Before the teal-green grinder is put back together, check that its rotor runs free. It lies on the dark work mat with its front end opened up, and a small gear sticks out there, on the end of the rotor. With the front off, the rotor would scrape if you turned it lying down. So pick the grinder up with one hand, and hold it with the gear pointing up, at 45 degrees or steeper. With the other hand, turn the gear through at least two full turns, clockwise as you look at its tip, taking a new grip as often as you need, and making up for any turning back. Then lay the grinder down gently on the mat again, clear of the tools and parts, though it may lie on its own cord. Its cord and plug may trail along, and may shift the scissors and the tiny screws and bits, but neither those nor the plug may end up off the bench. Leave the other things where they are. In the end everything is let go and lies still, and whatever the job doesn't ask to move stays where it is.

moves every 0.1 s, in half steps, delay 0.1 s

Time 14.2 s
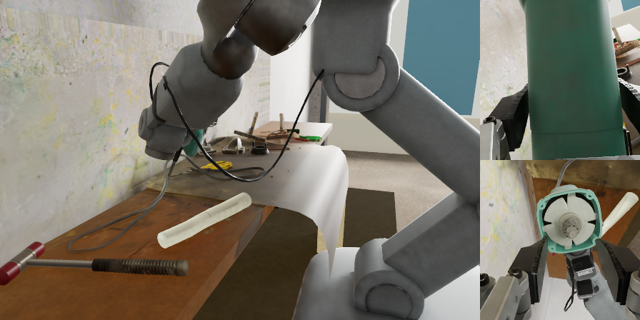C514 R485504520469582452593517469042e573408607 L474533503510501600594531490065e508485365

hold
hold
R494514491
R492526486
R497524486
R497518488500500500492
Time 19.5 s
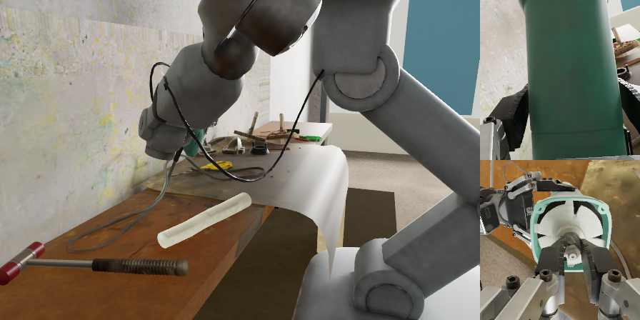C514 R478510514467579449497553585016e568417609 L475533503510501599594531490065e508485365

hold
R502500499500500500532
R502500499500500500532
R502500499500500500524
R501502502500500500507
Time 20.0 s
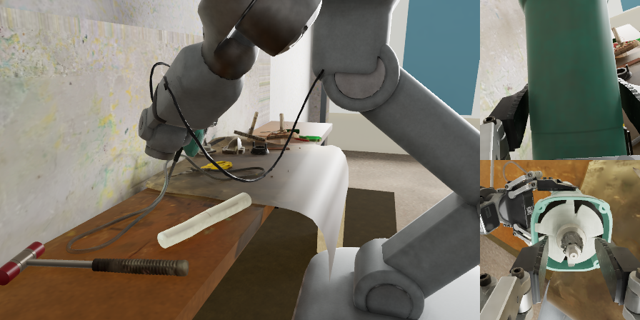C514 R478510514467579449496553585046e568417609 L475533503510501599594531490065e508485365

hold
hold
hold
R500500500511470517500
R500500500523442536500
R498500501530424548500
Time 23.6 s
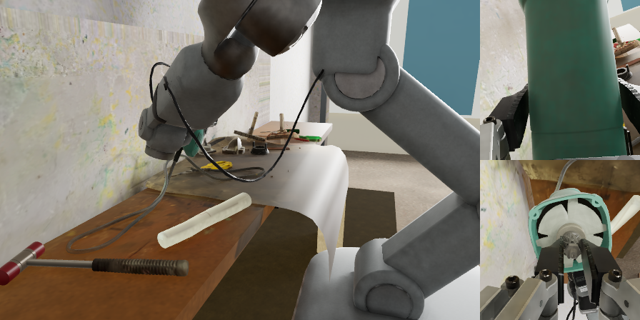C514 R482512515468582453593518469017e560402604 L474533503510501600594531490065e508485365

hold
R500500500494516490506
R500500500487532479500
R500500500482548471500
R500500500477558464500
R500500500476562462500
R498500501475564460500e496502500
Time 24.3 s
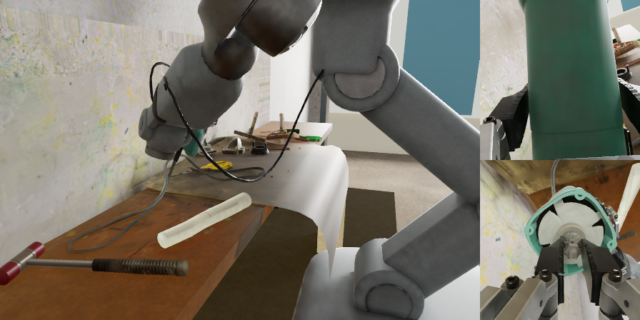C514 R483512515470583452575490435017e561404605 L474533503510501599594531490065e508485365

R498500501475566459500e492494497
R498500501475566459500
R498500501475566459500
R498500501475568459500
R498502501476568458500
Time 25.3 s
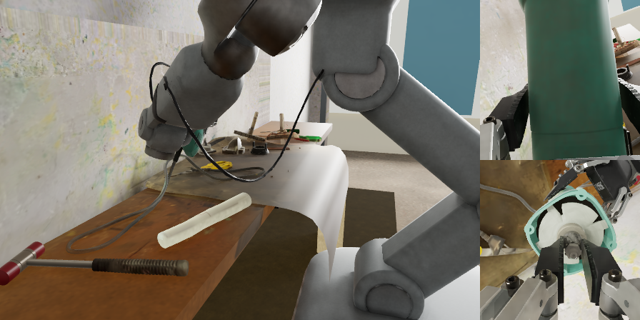C514 R483510511472581449437444446017e561406605 L474533503510501600594531490065e508485365

R500502504474568457500
R500502504474568457500
R499502503475568459500e518534512
R499502503476568458500e519536514
R499502503474570457500
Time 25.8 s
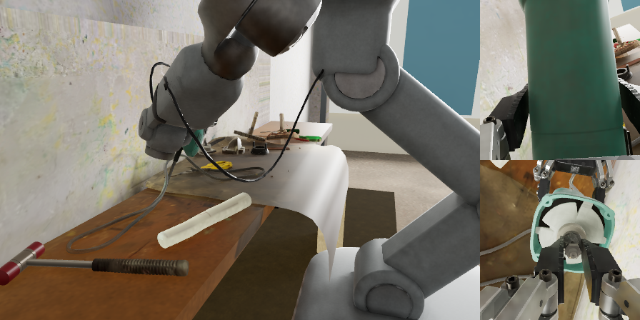C514 R481509511471580447405471509017e564411607 L474533503510501600594531490065e508485365

R499502503474570457500
R499502503475568459500
R499502503475568459500
R501502502475568459500
R501502502475568459500e504496500
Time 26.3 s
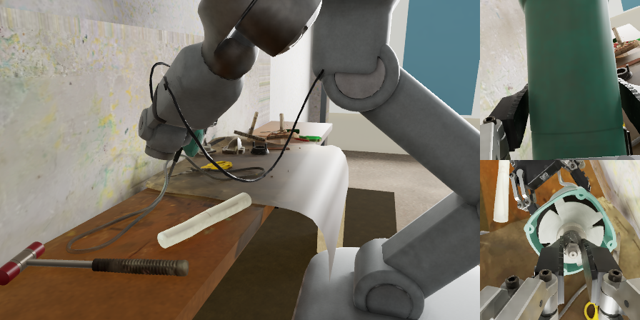C514 R479509512469579447423512563017e567417609 L474533503510501600594531490065e508485365

R501502502475568459500e499486498
R502502504476566458500
R501502502477566460500
R501502502477564460500
R501500502487536477500
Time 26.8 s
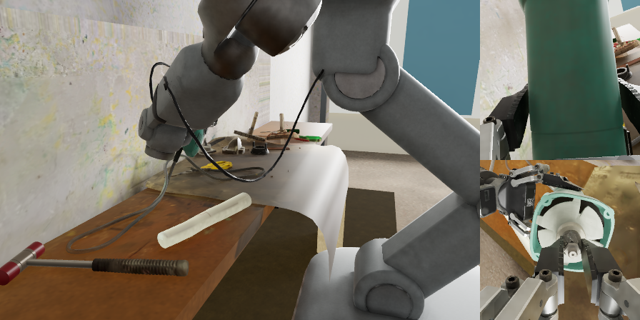C514 R478510514467579449485549586017e567416609 L474533503510501600594531490065e508485365

R501500502498508494500
hold
hold
R499502503500500500532
R499502503500500500532
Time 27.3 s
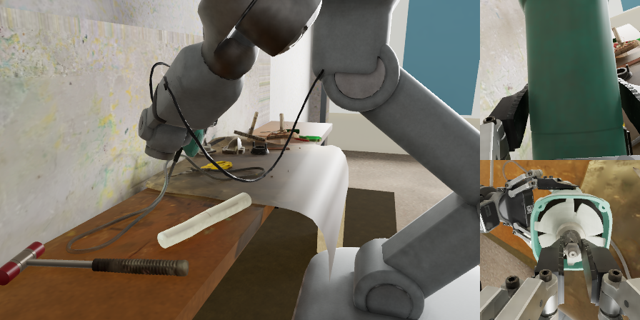C514 R479510514467580449496553585023e568416609 L474533503510501599594531490065e508485365

R498500501500502500524
R500500500500502500507
hold
hold
hold
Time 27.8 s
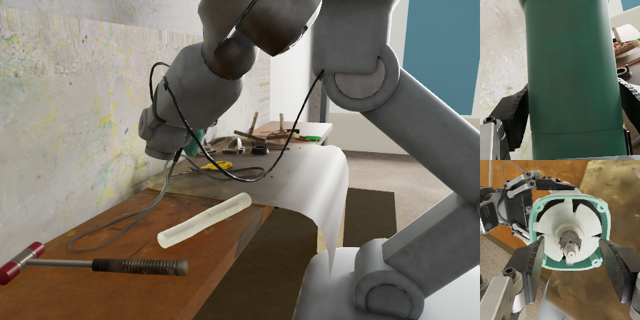C514 R478510514467580449496553585047e568416609 L474533503510501599594531490065e508485365

R500500500509470518500
R500500500521442537500
R499502503530424546500
R500500500534414551500e484474493
R499500503535408555500e478462489
R500502504536408557500
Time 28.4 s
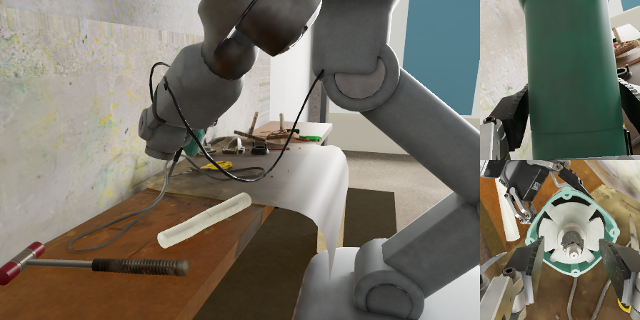C514 R479509512469579447425514565047e566414608 L474533503510501599594531490065e508485365

R500502506536408557500
R502502504536408557500
R499502503536410557500
R501502502535410555500
R501500502535410555500
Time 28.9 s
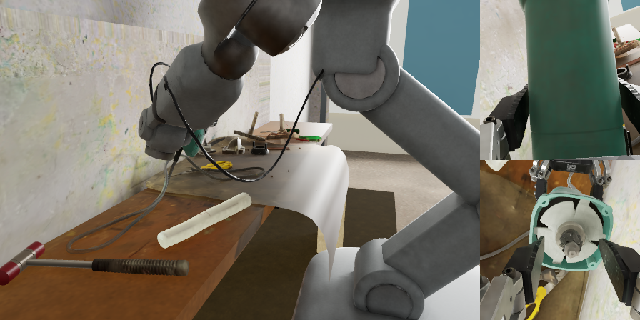C514 R481509511471580447412456483047e562407606 L474533503510501599594531490065e508485365

R500500504535410555500
R499500503535410555500
R498500501535410555500e496504502
R502500499535410555500e502512506
R502498495533410556500
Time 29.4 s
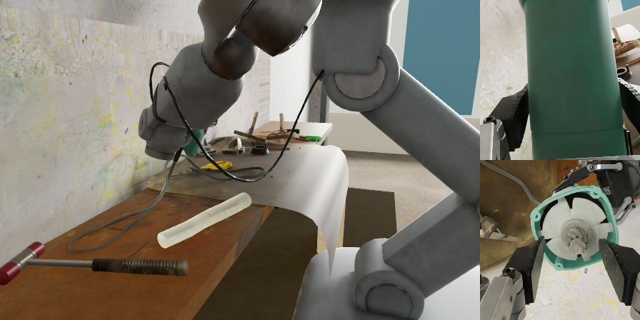C514 R483511513472582451477444420047e559404604 L474533503510501599594531490065e508485365

R504498494533410554500
R504498494533410554500
R505498496533408554500
R505500496533408556500
R506502498536406557500
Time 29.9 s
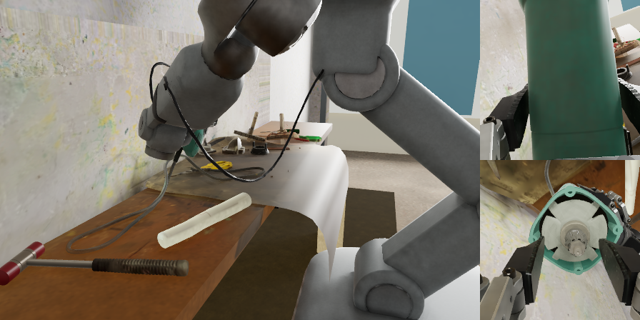C514 R482512515469582452573488432047e560404605 L474533503510501599594531490065e508485365

R507502497537404558500e494466485
R508502499522440534500e493470488
R510502503507484506500
hold
hold
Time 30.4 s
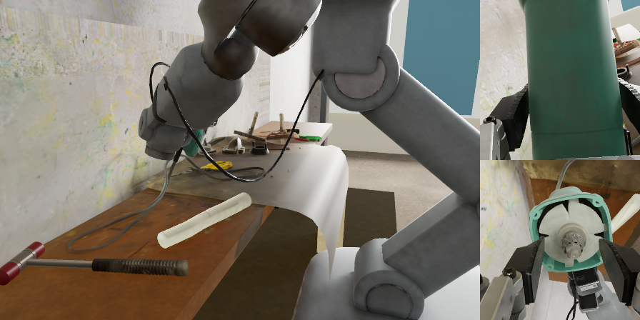C514 R482512515468582452593518468047e560401603 L474533503510501599594531490065e508485365

hold
hold
R500502500502500499465
R500502500502500499465
R499500498500500500474
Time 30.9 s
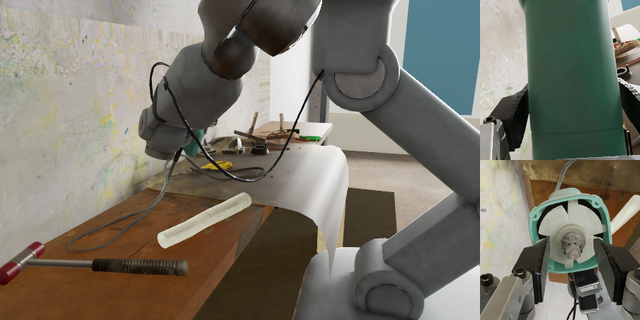C514 R482513515469582453593518468020e560401603 L474533503510501599594531490065e508485365

R499498498500500500491
R498498501500500500495
R498498501500500500495
R500498500500500500495
R500500500494516491505
R500500500488532481500
R497500499482546471500
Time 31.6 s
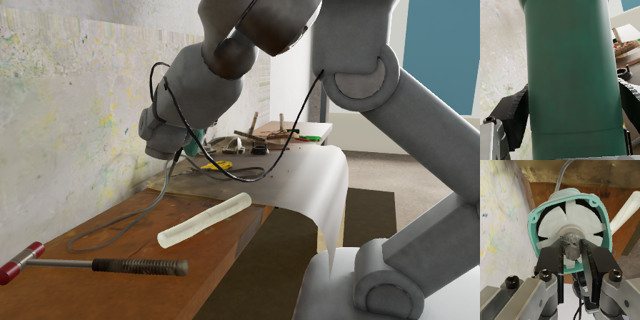C514 R483512515469583453590510457017e560402604 L474533503510501600594531490065e508485365

R497500499477556464500
R497500499476562462500
R498500501476564462500
R498500501475566460500
R498500501475568459500e494490496
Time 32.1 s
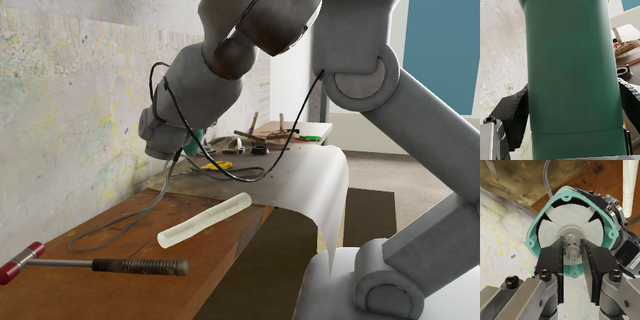C514 R484512514471583452548469418017e560405605 L474533503510501600594531490065e508485365

R498500501475568459500e493486494
R499500503475566460500
R497500503475568460500
R497500503475568459500
R497500503475568459500
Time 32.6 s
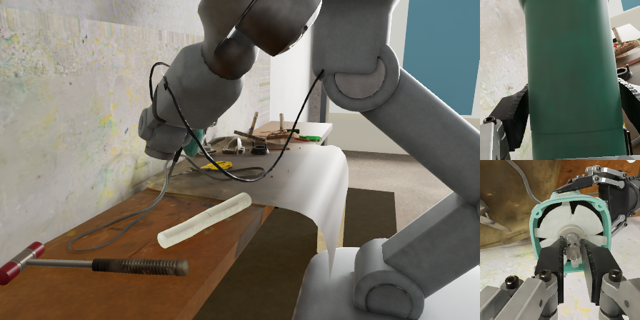C514 R484511512472582450484445418017e560404605 L474533503510501600594531490065e508485365

R497500503475568459500
R497502503476568458500
R498502505476568458500
R498502505475568459500e515526511
R498502505475568459500e518532512
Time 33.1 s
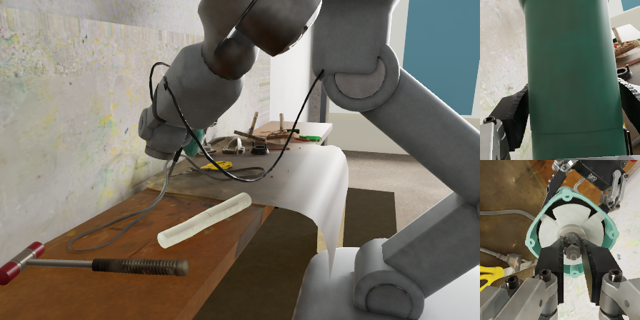C514 R482509511472581448422449463017e561406605 L474533503510501600594531490065e508485365

R498504505475568459500
R500504504475568459500
R500504504474570457500
R500504504476570456500
R500504504476568458500
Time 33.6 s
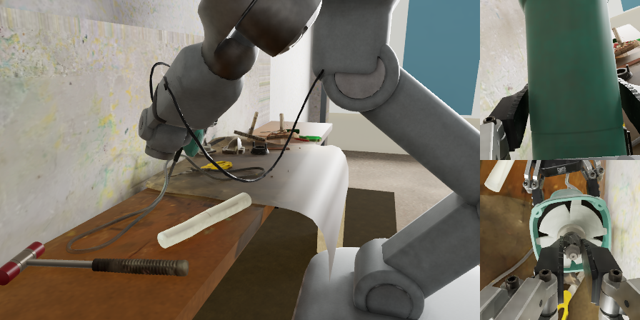C514 R480509511470579447407489536017e565413608 L474533503510501599594531490065e508485365

R502504504476566458500
R501504502475568459500
R501502502475568459500
R503502501475568459500e502492499
R503502501475568459500e497480497
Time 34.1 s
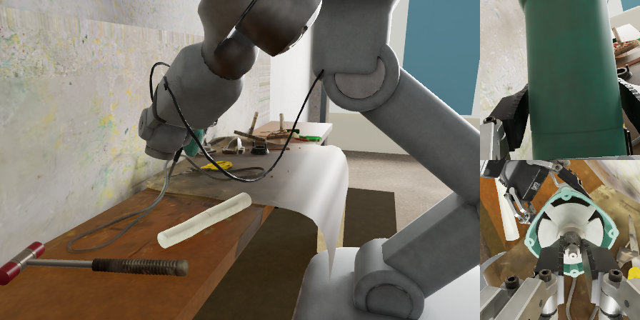C514 R478510513468579448451534581017e568417609 L474533503510501599594531490065e508485365

R503502501477564460500
R503502501477562460500
R503502501488536477500
R503502501498508494500
hold
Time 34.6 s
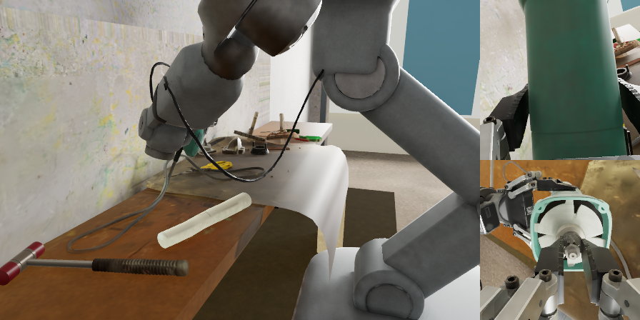C514 R478510514467579449497553585017e567415609 L475533503510501599594531490065e508485365

hold
hold
R501500502500500500531
R503498501500500500531
R507480512500500500524
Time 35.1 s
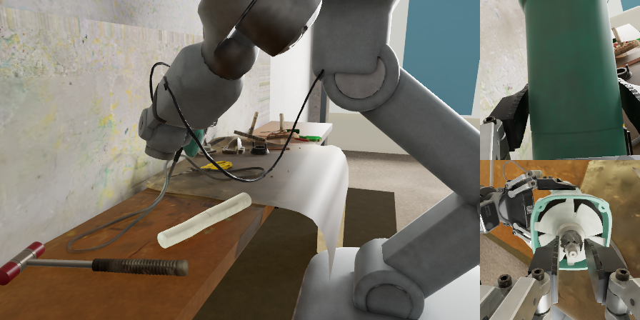C514 R478510514467579449496553585040e570415609 L474533503510501599594531490065e509486365

R515464522500500500508 Le518512501
R514450535 L511500511e521518504
R517446543500504500500e575502500 L520502522496500502490
R511454539e562502499 L524498523
R507458545501508502500 L532492532496504500490
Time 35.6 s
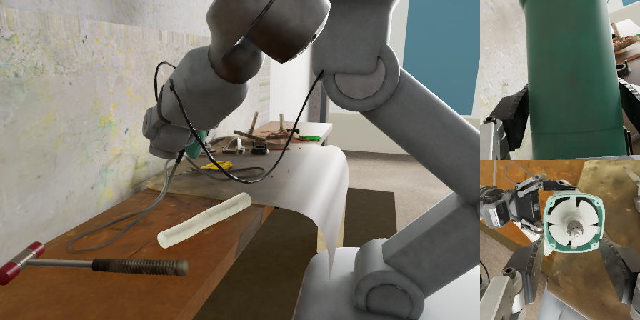C514 R483499523467580449498553585047e583417609 L476535505509504599594531490065e511488366

R508458553501512502500 L541496542492504501490
R508456557501514502500 L550496549492506501490e517524515
R504470537501508502500 L538488536498506501490e518524512
R504474546501510502500e537428479 L539492538496506502490
R507472560500516500500 L542502545490504502490
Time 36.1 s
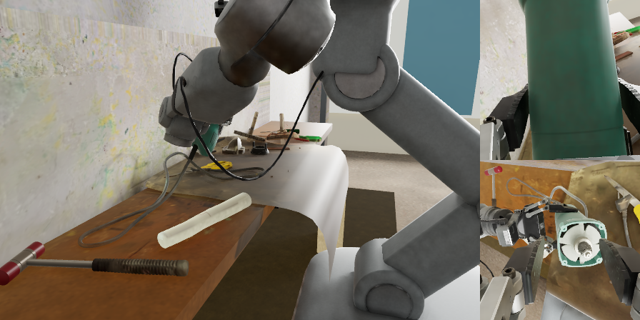C514 R485492533462579452504553585047e596417607 L484537513512511599594531485065e513491368

R505466582503522501500e559412459 L556500559488506503490
R502474558501514502500e535420464 L549488545494506502490
R505484561502514499500 L543490543494506502490
R510486567502516499500 L545504547488506503490
R511480575500518500500e534424450 L558506558487508501490
